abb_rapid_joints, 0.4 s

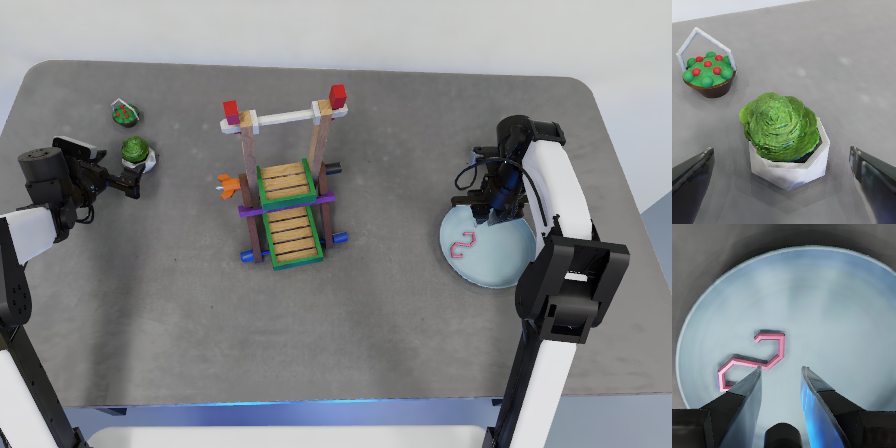R joints -5 129 117 -77 0 -10, 442 -350 65, -3 0 -100, 7 -100 0, 22. L joints 14 124 73 21 29 17, 558 357 54, 83 -29 -47, -32 -95 1, 84. Camera 3 -1 842, 48 -7 -88, -1 -100 8
T_ROB_R: MoveAbsJ [-5.2,129.3,117.4,-76.9,-0.2,-9.9], vmax, fine, tool0;
T_ROB_R: g_MoveTo 22.2;
T_ROB_L: MoveAbsJ [13.9,123.6,72.6,20.5,29.2,16.6], vmax, fine, tool0;
T_ROB_L: g_MoveTo 83.6;

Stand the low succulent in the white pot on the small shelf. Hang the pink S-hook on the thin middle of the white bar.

T_ROB_R: MoveAbsJ [-5.1,129.1,113.4,-73.3,-0.2,-9.4], vmax, fine, tool0;
T_ROB_R: g_MoveTo 21.5;
T_ROB_L: MoveAbsJ [11.9,124.4,71.4,24.2,23.8,13.3], vmax, fine, tool0;
T_ROB_L: g_MoveTo 85.0;
